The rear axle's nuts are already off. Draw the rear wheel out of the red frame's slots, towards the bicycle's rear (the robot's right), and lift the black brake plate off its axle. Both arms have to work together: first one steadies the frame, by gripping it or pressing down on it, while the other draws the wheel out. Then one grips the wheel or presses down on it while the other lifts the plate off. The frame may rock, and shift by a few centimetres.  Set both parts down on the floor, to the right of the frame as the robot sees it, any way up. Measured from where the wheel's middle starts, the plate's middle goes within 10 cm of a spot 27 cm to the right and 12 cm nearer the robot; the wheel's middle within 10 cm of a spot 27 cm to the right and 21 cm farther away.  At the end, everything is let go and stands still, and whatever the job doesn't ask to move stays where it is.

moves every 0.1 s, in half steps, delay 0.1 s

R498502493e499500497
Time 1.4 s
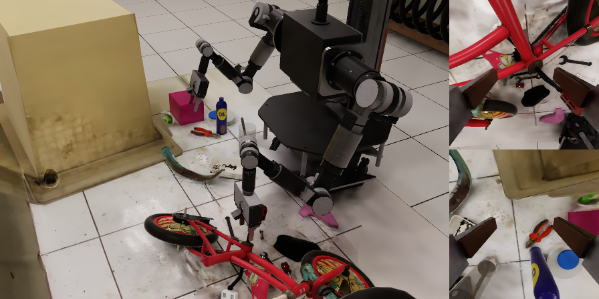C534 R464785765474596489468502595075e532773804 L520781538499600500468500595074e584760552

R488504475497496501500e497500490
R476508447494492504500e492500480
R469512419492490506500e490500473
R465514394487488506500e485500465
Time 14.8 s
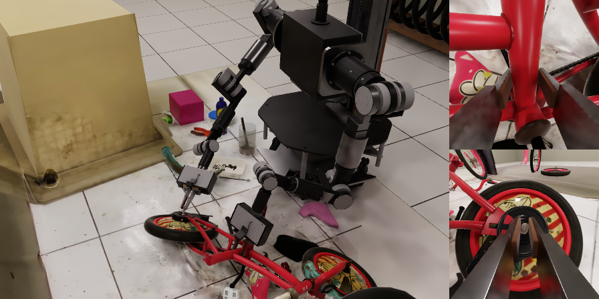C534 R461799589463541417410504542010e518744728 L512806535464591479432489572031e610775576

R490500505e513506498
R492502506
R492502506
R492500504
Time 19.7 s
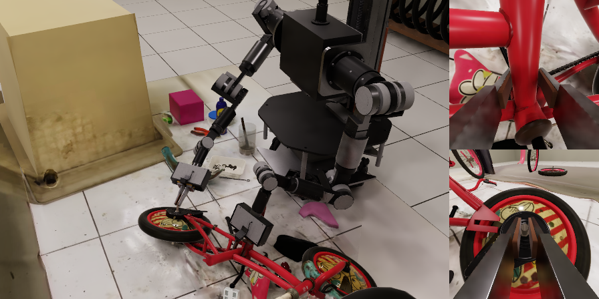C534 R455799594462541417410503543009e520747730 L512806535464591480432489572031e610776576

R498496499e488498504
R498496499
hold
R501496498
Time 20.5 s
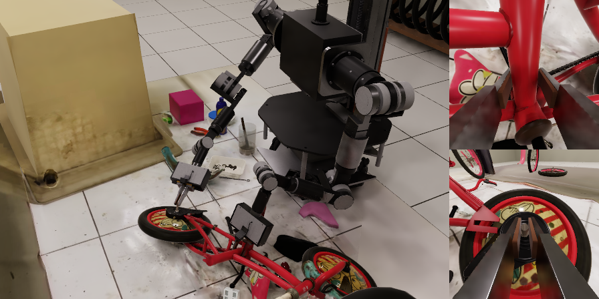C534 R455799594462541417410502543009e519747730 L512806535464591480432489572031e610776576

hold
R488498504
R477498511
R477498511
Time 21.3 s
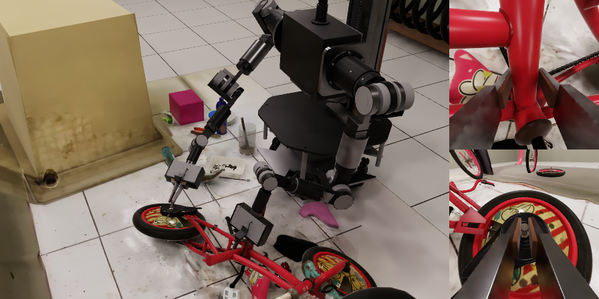C534 R448798597462541417410503543009e515746732 L512806535464591480432489572031e610776576

R476498513
R480498510
R480498510
R478498514
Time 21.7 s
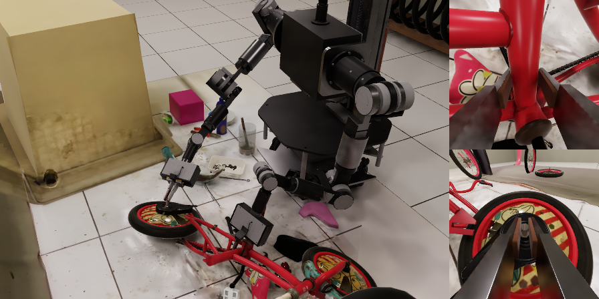C534 R444797599462541417410502543009e513745733 L512806535464591480432489572031e610776576

R479500512
R479498512e503498497
R478498514
R478500514
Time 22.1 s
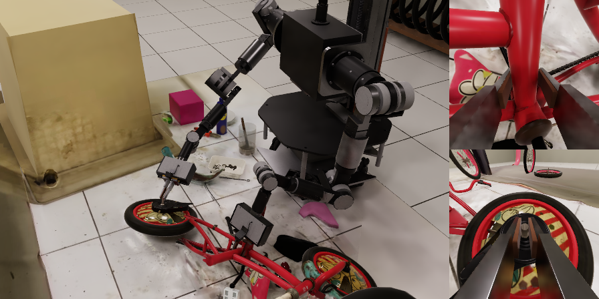C534 R439797602462541417409502542009e512745733 L512806535464591480432489572031e610776576

R479500512
R478498514
R478498515
R478498515
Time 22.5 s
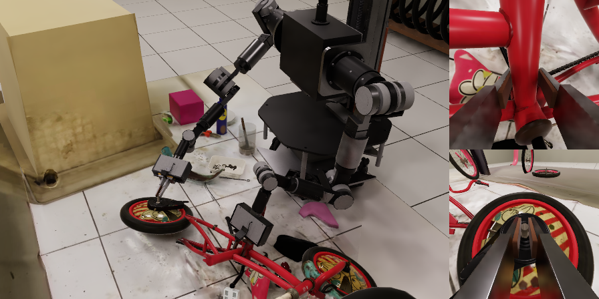C534 R435797605462541417410502543009e510744734 L512806535464591480432489572031e610776576

R477500517
R477500517
R486500510
R488500511501500503492 L503500499500502500540
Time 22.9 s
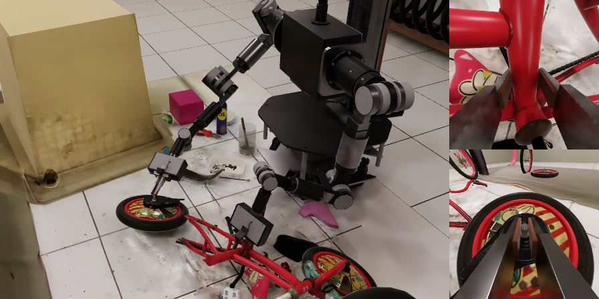C534 R430797608462541417410502543009e508744735 L512806535464591480432489572031e610776576

R482500515 L503500499500502500540
R485500514502498501492 L500500500498500499522
R485498514503498503492 L504490501
R481500517 L509478505
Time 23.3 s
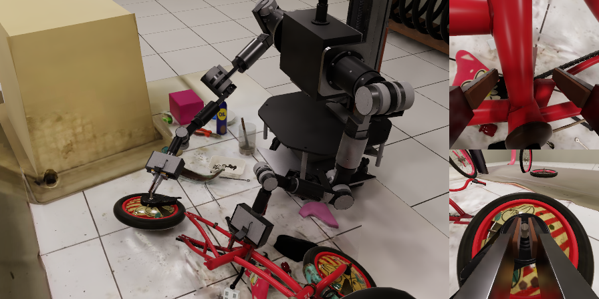C534 R427797611462541417409500542009e506744737 L513806535465591479432490572072e610776576

R484500516503500503492 L506478506
R484500516 L506478506
R481500517503498503492 L508474507
R482500515 L506478506
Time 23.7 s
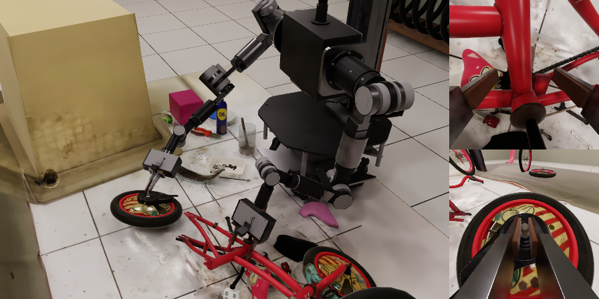C534 R423797614461542418409498542009e504744739 L515801536465591479432490572073e609775576

R481500517503498503492 L502478507
R481502519 L499476508
R483502517503500503492 L497480508
R483500517 L495484509
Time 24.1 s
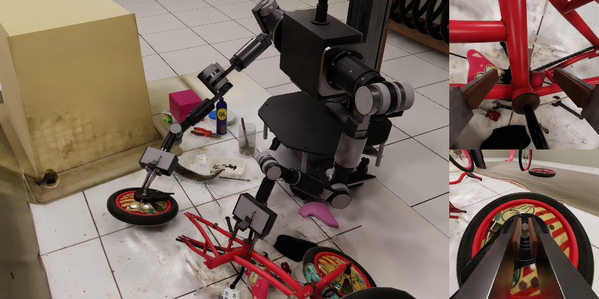C534 R420797618461543418409495541009e502744741 L515797538465591479432490572073e607775577

R483500519503498503492 L492484512501502503500
R483500517 L492484510
R483500517503500503492 L490486511
R480502521 L485486514501502503500
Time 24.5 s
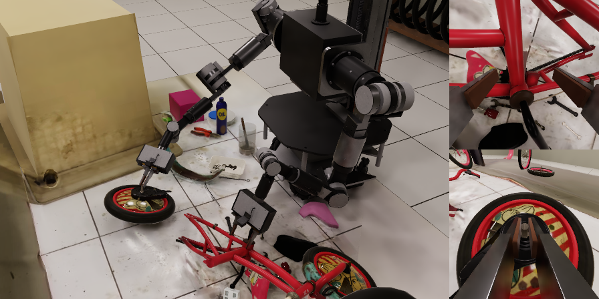C534 R416797622461544419409492540009e500744744 L514793540464591480432489573073e605775578

R483502519503498503492 L485488514
R483500517 L485488514501502503500
R481500519503498503492 L482486515
R483500517 L483488513502502501500
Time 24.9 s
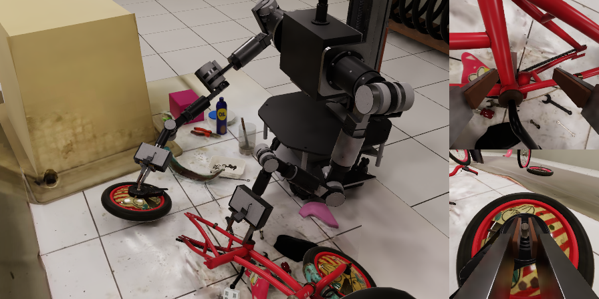C534 R413797626461545420408490539009e498743746 L510791543462591481433487573073e602774579

R483500517503500503492 L482488515
R481502519 L481488517501502503500e489496490
R483502517503498503492 L482488515e495498485
R485500518 L483488511501502503500
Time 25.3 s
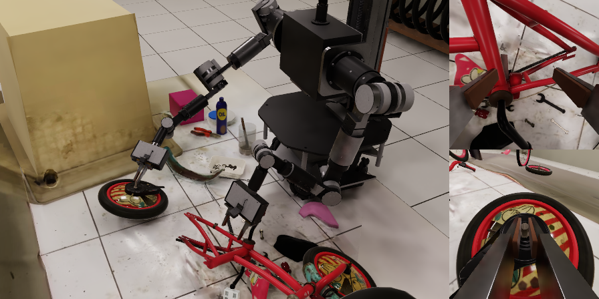C534 R409797629461546420408487538009e496743747 L507789546461590483434486574073e599773578

R483500519503498503492 L480486514
R483502517 L483488513
R490502518 L483488513501502503500
R493504519502500501492 L481488517e493496491
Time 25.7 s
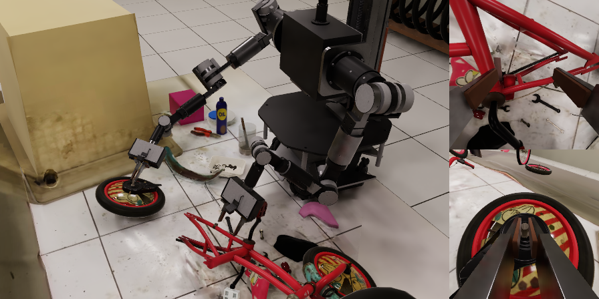C534 R406797633461546421408485537009e494742749 L503786549460590484435484575073e596772578

R496506518 L484490516501502503500e492496487
R500506517 L483488513
R504508518 L482486515501502503500
R505508517 L483488513
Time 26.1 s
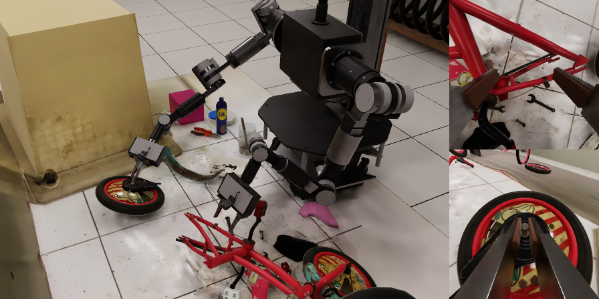C534 R406798636461547421408485537009e494744753 L499784552458590485436482575073e594771577

R503510516e510516514 L483488513501502503500
R504510518e510516514 L481488517e489494488
R505510517 L484490516e491494484
R503510516 L483488511499502502500
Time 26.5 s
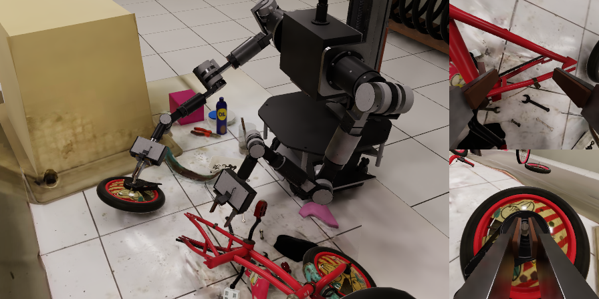C534 R407799639461546421408485537009e495747757 L496781556457589487437481576073e591769576

R502510518 L480486514501504503500
R503510516 L483488513
R503508510501500503540 L483488513501502503500
R501506504501500503540 L481488517
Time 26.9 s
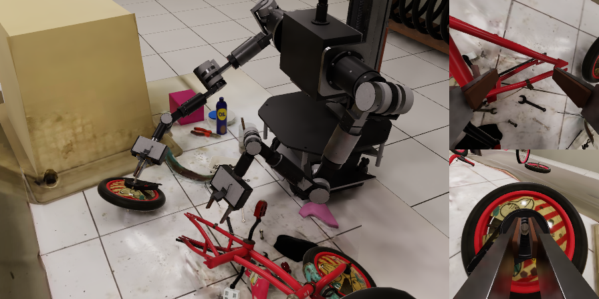C534 R407800642460546421408485537018e495749760 L492779558455589488439480577073e588768576

R501504503502500501540 L484488516e491494484
R502496505503500499519 L485488514501502503500e493494478
R502490507500500500506 L486490510
R500490506e501504509 L488492511
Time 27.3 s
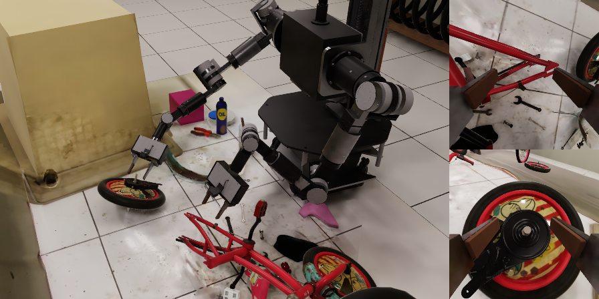C534 R407799642460547421408484537067e494749762 L488777561454588489440478577073e585767574

R502494505 L488492509501502503500
R502494505 L488492509
R502494505 L491492507e493494485
R502496505 L491494507e494494481
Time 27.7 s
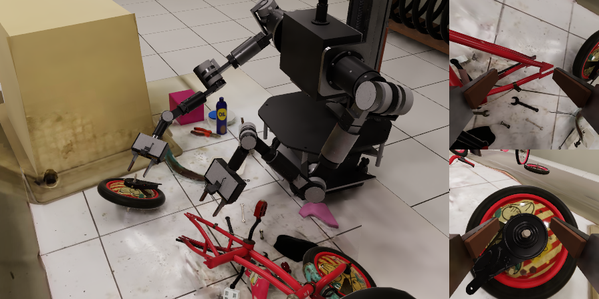C534 R408797643460546421408484537067e494750764 L486775563453588490441477577073e584766575

R501496504 L492494506
R501496504 L492494506501500503500
R501496504 L492494506
R501498504 L496498505
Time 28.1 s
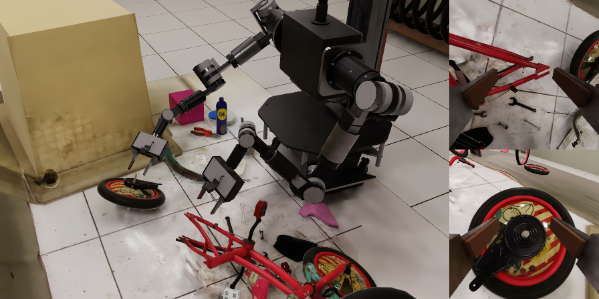C534 R408795644460546421408484537067e494750766 L484774565452587491441476577073e582765573

R501500503 L496496505e497496484
R501500503 L494496504e496496482
R501500503 L495496502
R501500504e508506496 L497498503500502500500
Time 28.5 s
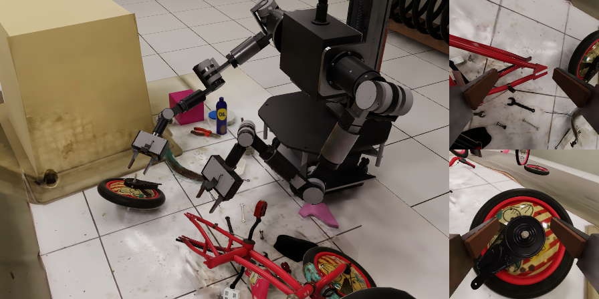C534 R408794644460546421408484537067e493750767 L483773566452587491441476577073e582764571

R501500504e508506496 L497498503
R501500503 L497496503
R501500503 L497496503
R501500503 L497498503
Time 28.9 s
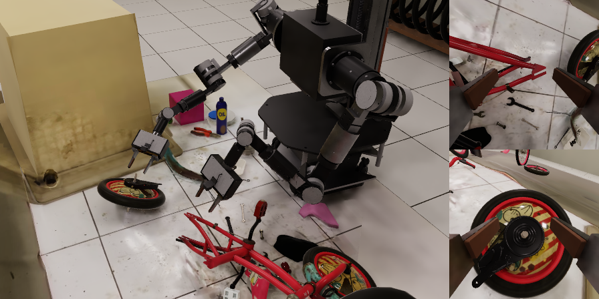C534 R408794644460546421408484537067e494751767 L482773566452587491442476578073e581764571

R501500503 L497498503e500498487
R501500503 L497498503501502503500e501498485
R501500503 L496496501
L497498501
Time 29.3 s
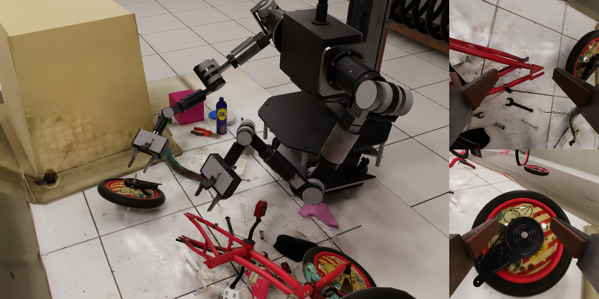C534 R408793645460546421408484537067e494751767 L482772567451587492442475578073e581763569

R501500503 L497498503
L497498503
R501502503 L497498503
R501502503
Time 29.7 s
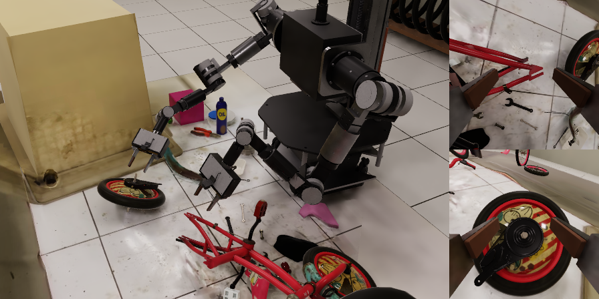C534 R408792645460546421409484537067e494751768 L481772567451587492443475578073e580763570

R501504503
R499504502e506504494
R499504502e506504494
hold
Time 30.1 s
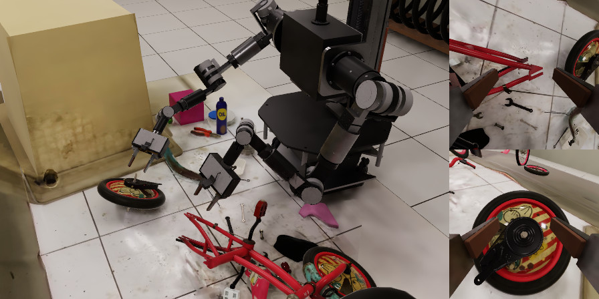C534 R408792645460546421408484537067e494751767 L481772567451587492443475578073e580763570

hold
hold
hold
hold
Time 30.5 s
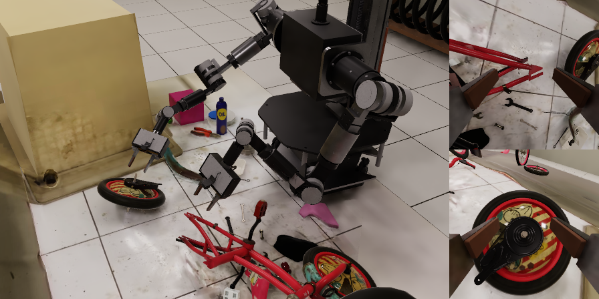C534 R408793645460546421408484537067e494751767 L481772567451587492443475578073e580763570

hold
L495502502e497500501
L476508513501504503500e495498502
L455518527502508505500e492496506
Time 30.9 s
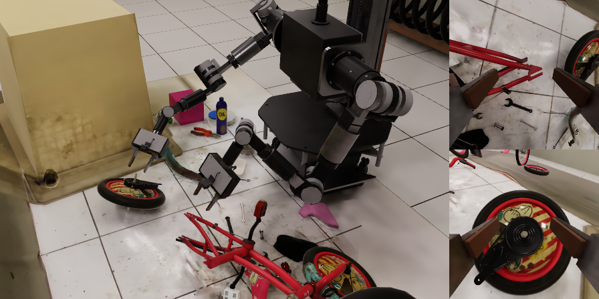C534 R408793645460546421408484537067e495751767 L479772568450587493443474578073e580763570

L438528538504512506500e486492510
L425534550506516506500e481490512
L416540560507516509500e478488514
L409548566509516510500e478486515
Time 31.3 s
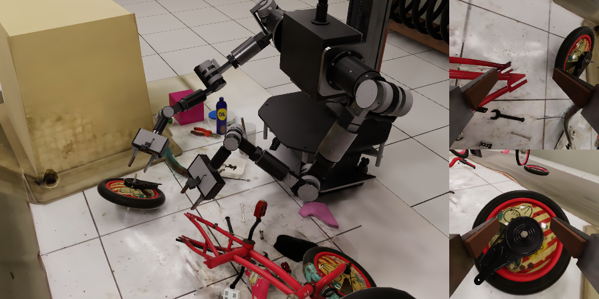C534 R408793645460546421408484537067e495751767 L465779578445584501453468582073e576761572

L410552570511516510500e474486519
L414554572511514512500e476484519
L420556572512514513500e476484519
L429556569512512513500e477484517
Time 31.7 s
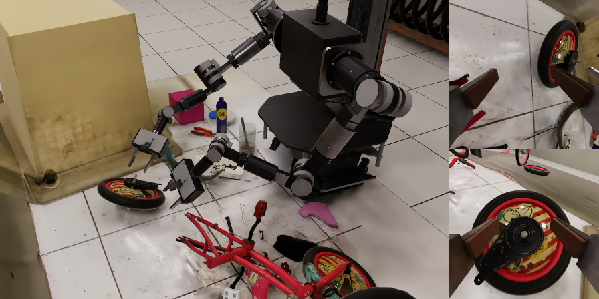C534 R408793645460546421408484537067e495751767 L445790593438577515466457584073e571758576

L438552561511508512500e477484517
L447548554511506510500e477482517
L456542546511504510500e480484516
L466536537507502509500e483486513
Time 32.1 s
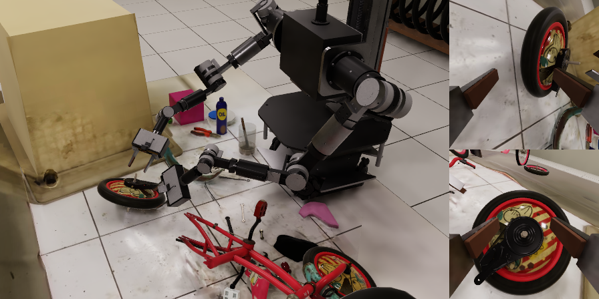C534 R408793645460546421408484537067e495751767 L432801606433569525476446581073e567754579

L475530529506502506500e485488512
L483522519504502506500e488490509
L490512509e494496504
L497506503e497498501
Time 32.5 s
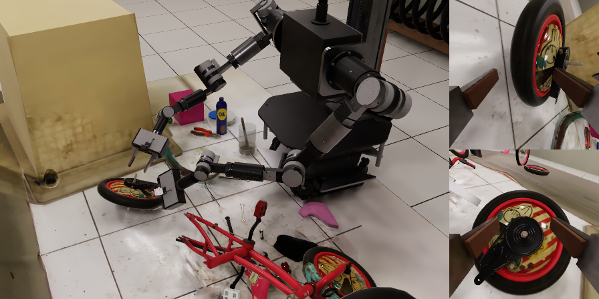C534 R408793645460546421408484537067e495751767 L427806611429565529479442579073e564752582

hold
hold
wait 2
R509506505501508492500 L495508502
R518514508501516485500 L489518507
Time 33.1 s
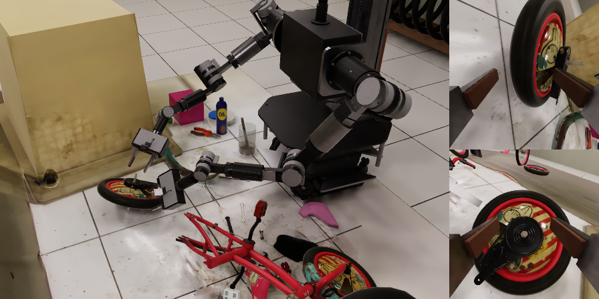C534 R409793645460547422409486538067e495752768 L426807612429565529479442579073e563752582

R516512508499514491500 L490516505
R516510508499514491500 L488514504e483482483
R519514511499518485500 L485518505e476476483
R514510507500514489500 L489516500
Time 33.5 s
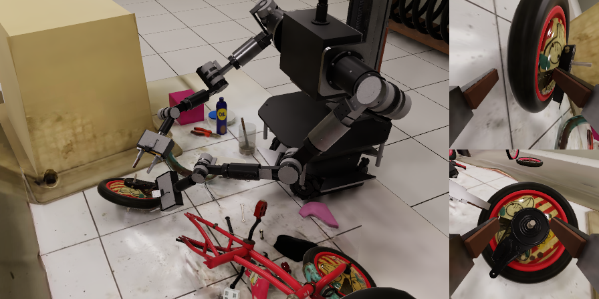C534 R413796647455551427413494549067e498754769 L424811613429564529479442579073e560748581

R515510505500514489500 L487512506
R520514509498518487500 L485516507
R516510508500514489500 L487512506
R517512506498516487500 L493504502500500500460e488484487
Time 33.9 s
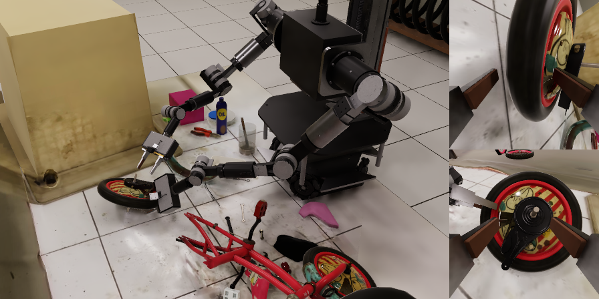C534 R416798649451555432420502559067e503758769 L421814614429565529479442579073e555744582

R519514507497520484500 L498500499502500501460e494492481
R514510503499512491500 L501502496500500500460
R512510502500514489500 L501502498500500500460
R513514505500522483500 L501502498500500500460
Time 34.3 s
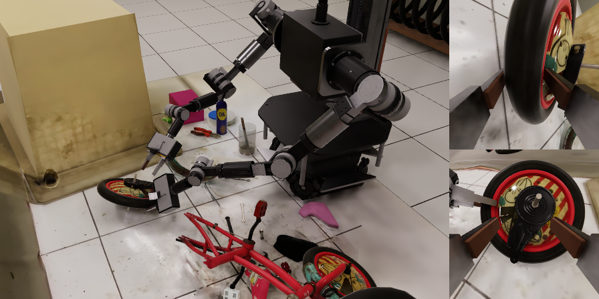C534 R419801651449559438428510568067e507760766 L420814615429564530479441578048e554742580

R510508501499512491500 L501500498498500499460
R509508499498508495500 Le496494486
R508514501499510491500 Le496494482
R511514500499510491500
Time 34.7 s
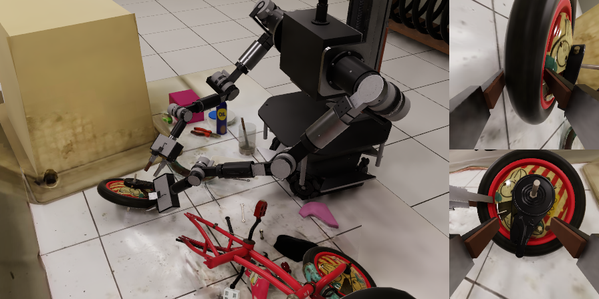C534 R421804651447563443436516575067e511761762 L420814615429564529479441578048e554741579

R508512501500510494500
R505512498500508494500
R504512495500506494500
R501510496499506496500
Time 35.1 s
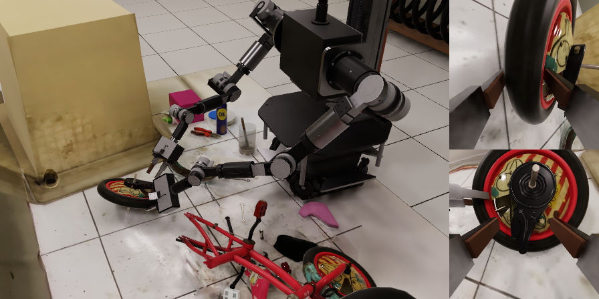C534 R423807651447566446442519579067e513761759 L420814615429564529479441578048e553741579

R501508496499506496500 Le493492483
R503508497499506496500 Le494490481
R501508496499504497500
R501506498499504497500
